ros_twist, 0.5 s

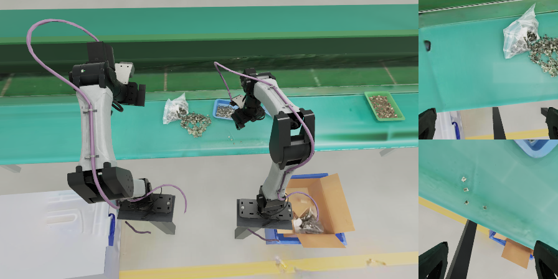R 321 -145 128, 1 3 -100, 59 -81 -2, 70. L 279 275 307, 48 1 -88, 0 -100 -2, 90. Camera -188 -9 894, 48 1 -87, 5 -100 2

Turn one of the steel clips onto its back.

right_twist: {linear: {x: 0.020, y: 0.069, z: -0.090}, angular: {x: -0.15, y: 0.17, z: 0.33}}
right_gripper: {position: 0.070}
left_twist: {linear: {x: 0.000, y: 0.000, z: 0.000}, angular: {x: 0.00, y: 0.00, z: 0.00}}
left_gripper: {position: 0.090}
